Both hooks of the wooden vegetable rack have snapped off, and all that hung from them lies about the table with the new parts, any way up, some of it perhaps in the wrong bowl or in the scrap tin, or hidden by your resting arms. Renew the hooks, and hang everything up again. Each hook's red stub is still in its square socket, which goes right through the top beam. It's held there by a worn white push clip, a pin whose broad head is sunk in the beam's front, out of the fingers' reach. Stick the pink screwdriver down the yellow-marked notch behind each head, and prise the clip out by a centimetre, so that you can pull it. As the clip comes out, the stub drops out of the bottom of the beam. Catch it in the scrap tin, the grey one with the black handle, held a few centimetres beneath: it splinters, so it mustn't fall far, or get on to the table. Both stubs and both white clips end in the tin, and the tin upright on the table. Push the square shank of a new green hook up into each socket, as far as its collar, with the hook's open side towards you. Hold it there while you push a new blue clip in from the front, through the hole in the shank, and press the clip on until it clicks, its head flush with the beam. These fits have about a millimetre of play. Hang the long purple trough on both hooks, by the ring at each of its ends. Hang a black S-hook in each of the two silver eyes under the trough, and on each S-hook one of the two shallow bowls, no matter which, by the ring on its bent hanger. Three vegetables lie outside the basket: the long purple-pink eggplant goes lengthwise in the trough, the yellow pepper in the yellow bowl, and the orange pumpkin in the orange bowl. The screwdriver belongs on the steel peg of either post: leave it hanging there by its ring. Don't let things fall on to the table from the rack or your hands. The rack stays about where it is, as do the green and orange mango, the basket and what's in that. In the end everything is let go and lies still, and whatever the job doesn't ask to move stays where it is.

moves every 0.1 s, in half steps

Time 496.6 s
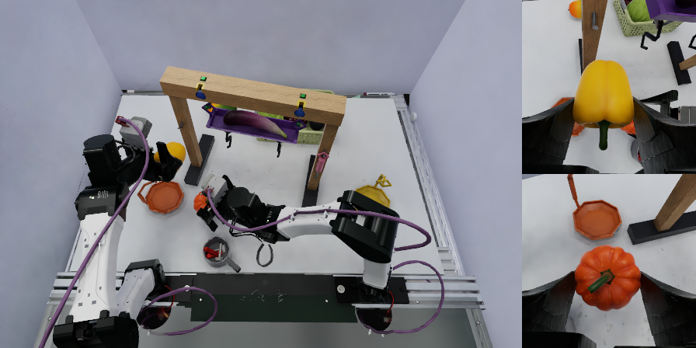C560 R460712351418530549551495586081 L443673365543540581590478463068

R430506506501504506490 L519440458511526509490
R426502508503504507490 L524442451508528510490
R411504510503502507490 L525434445508530510490
R414514512 L528422437511534512490
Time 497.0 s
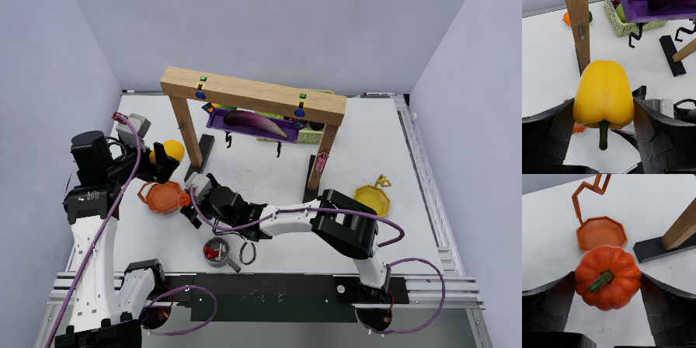C560 R448712354418526551551495586081 L444665360548539578587485453068

R429518512501500503490 L529430435510534511490
R444514514 L529438435510534511490
R464516508 L527458449506528506490
R480516502 L522466457504522505490
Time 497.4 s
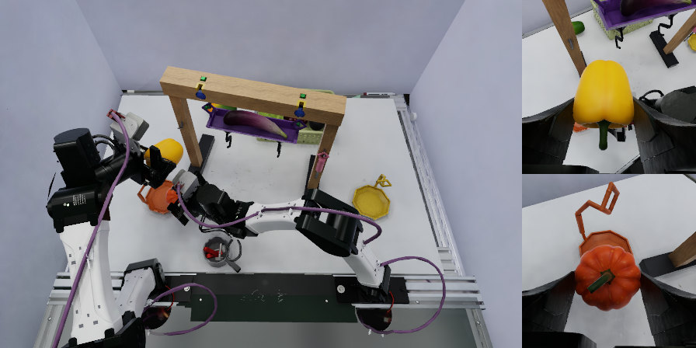C560 R440712356417523551551495586081 L446656353554538575582494443068

R492518497 L520470465503518502490
R495518497 L516464470506516501490
R495518497 L515464476506514501490
R495518497 L516470479504514500490
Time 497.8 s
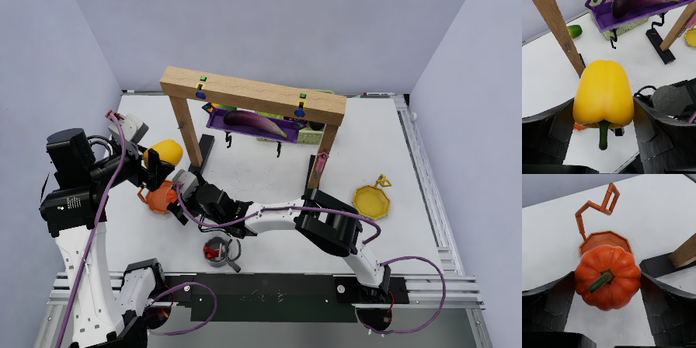C560 R440712356417523551551495586081 L446652351556537574580498440068

R495518497 L514472481503512499490
R496516495 L513474482503512499490
R497512493 L513472482504510498490
R497504493 L513472482506510499490
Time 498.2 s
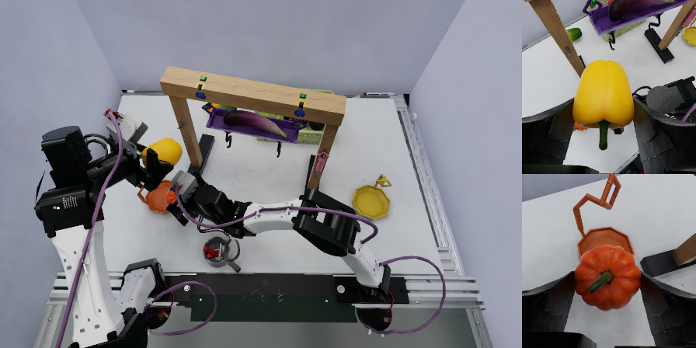C560 R440714356418525551552495585081 L446649350557537573579501438068

R496498495 L515478483504510498490
R496498495 L514484485502510497490
R498498496 L513486487500508496490
R498500496 L512488489500508496490
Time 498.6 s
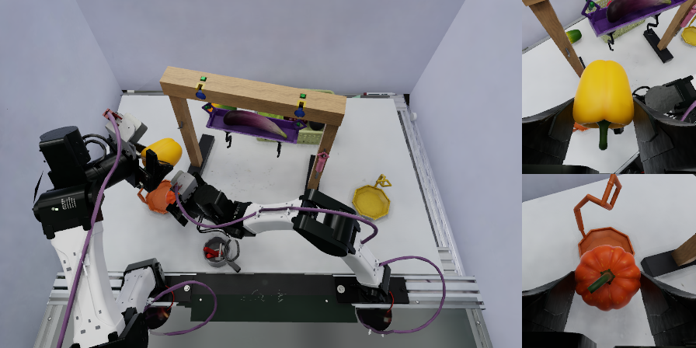C560 R440714356418525551552495585081 L447649349558536573578501437068

L514488490500508496490
R498500496 L513486491500508496490
R498500496 L513486491500508496490
R498500496 L513486491502506497490
L513488491502506497490
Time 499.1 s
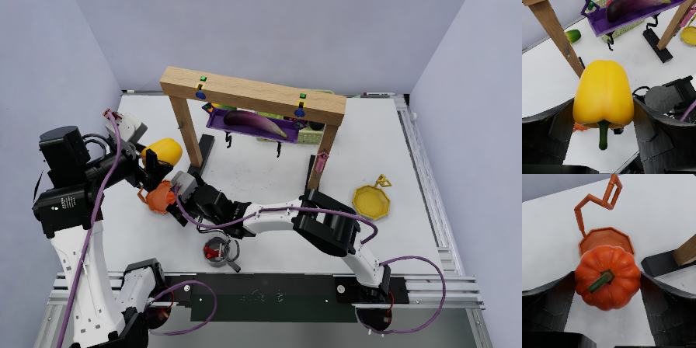C560 R440714356418525551552495586081 L447649349558537573578501437068

L511488490502506497490
L511488490502506497490
L511488490502506497490
L511486490502506497490
L511488490502506497490
L511488490502506497490
L511488490502506497490
L511488490502506497490
L512488489502506497490
L511488490501506498490
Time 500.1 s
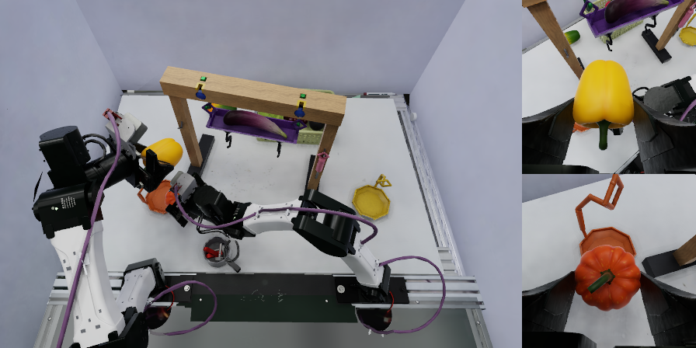C560 R439714356418525551552495586081 L447648349559536572577501436068

L510488492
L507490493
L506494494
L505496496
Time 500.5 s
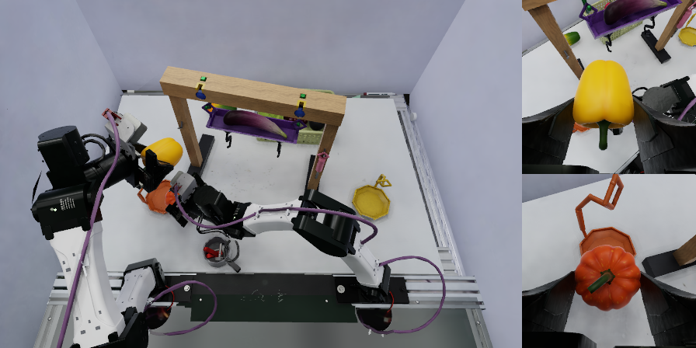C560 R439714356418525551552495586081 L447647348559536572577502436068

L508496495
L508496495
L507496497
L505496496
L505496496
L505496496
L507496497
L507496497
L505496496
L504496498
L505496496
L507496497
R489504507 L507496497
R474510515 L507496497
R466512521 L505496496
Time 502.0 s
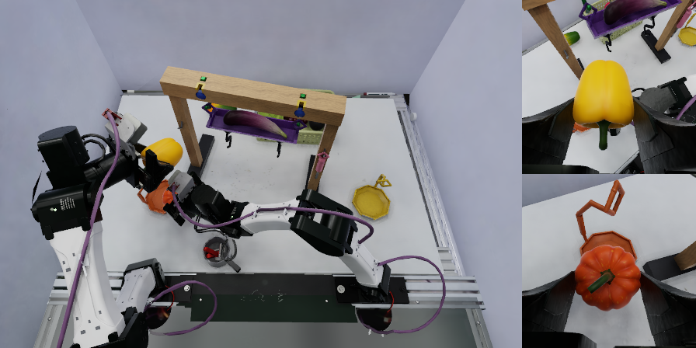C560 R436714357417524551552496586081 L447647348559536572577502436068

R467518522 L505496496
R472518522 L505496496
R472516525 L507496497
R474516526 L507496497
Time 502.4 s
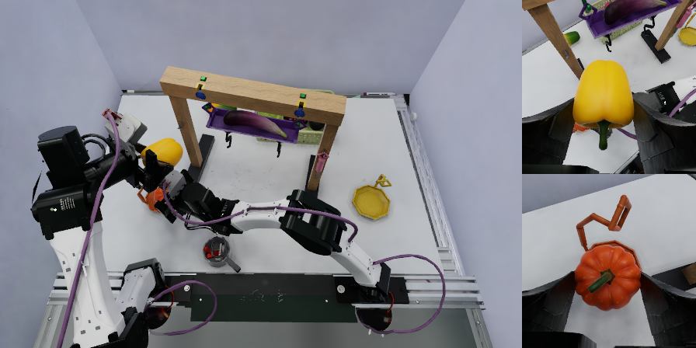C560 R430715359417523551552496586081 L447647348559536572577502436068

R474520526 L507496497
R477528526497498493490 L505496496
R477530528497498493490 L504496498
R479530529 L505496496
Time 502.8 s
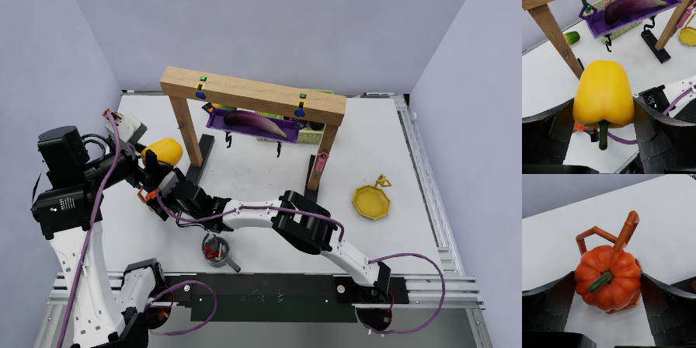C560 R424717362417522551552496586081 L447647348559536572577502436068

R482526529498500496490 L507496497
R492520524 L507496497
R499524516 L507496497
R506524513 L505496496
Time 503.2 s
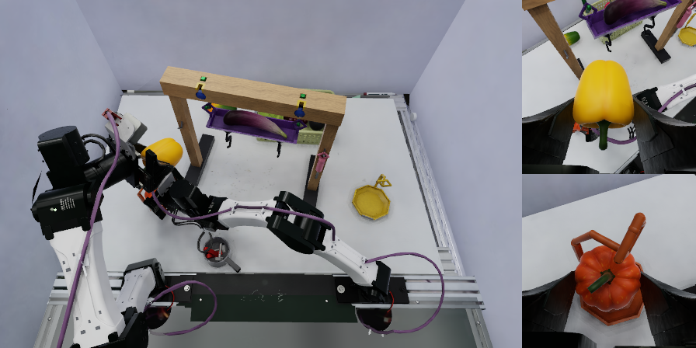C560 R421720364417523551552496585081 L447647348559536572577502436068

R506520513 L505496496
R506520513 L505496496
R506520513 L507496497
R506520513 L507496497
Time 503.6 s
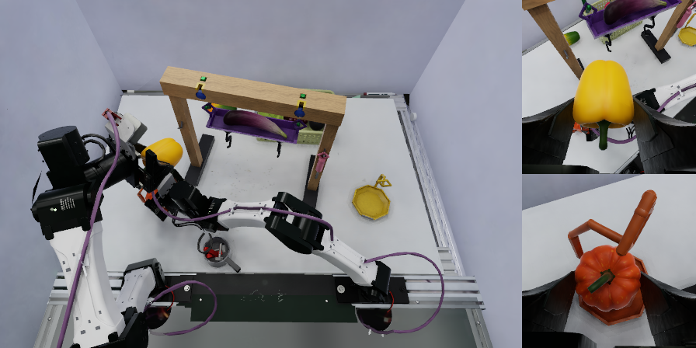C560 R422723364418525551552495585081 L447647348559536572577502436068

R506520513 L507496497
R506512513 L507496497
R506506513 L505496496
R506502513 L505496496
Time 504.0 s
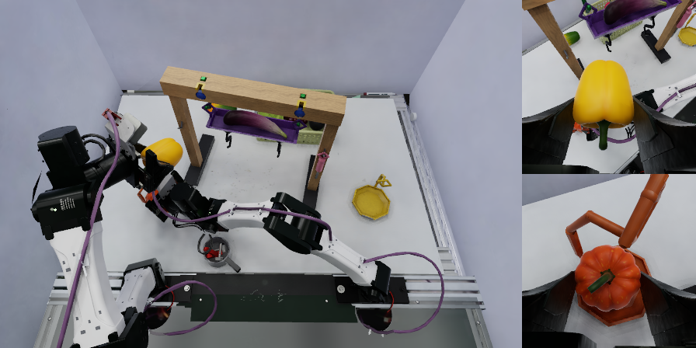C560 R421724364418525551552495585081 L447647348559536572577502436068

R506502513 L504496498
R507504511 L507496497
R507504511 L507496497
R507504511 L507496497
R507504511 L505496496
R507504511 L505496496
R507506511 L505496496
R506506509 L505496496
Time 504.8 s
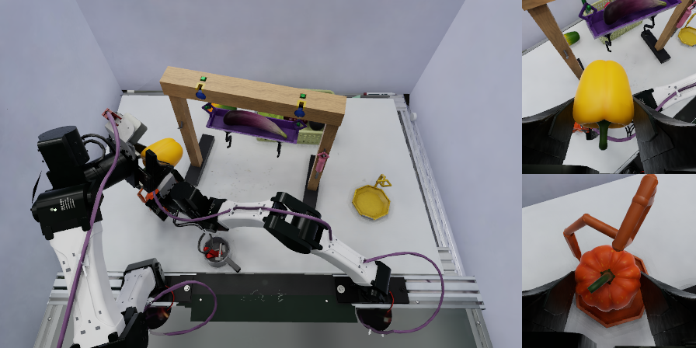C560 R422724365418524551552496585081 L447647348559536572577501436068

R506506506 L504496498
R506508506 L504496498
R506508506 L506496499
R506508506 L506498499
R506508506 L506498499
R506508506 L503498499
R506508506 L503498499
R507510504 L503498499
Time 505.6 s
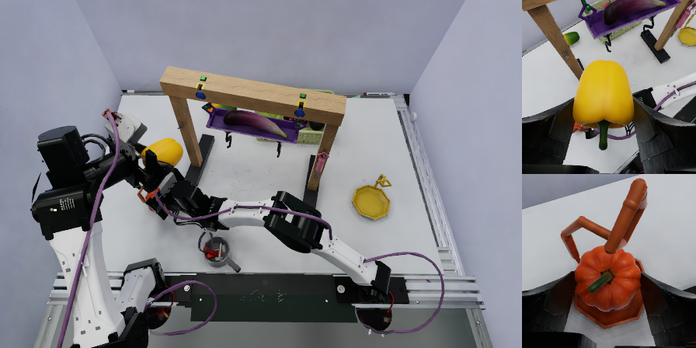C560 R422723365417523551552496585081 L447647348559536572577501436068

R504510500 L504498498
R506510499 L504498498
R506510499 L503498499
R506510499
R506512499 L503498499
R506512499 L503498499
R506512499 L503498499
R506512499
R506512499
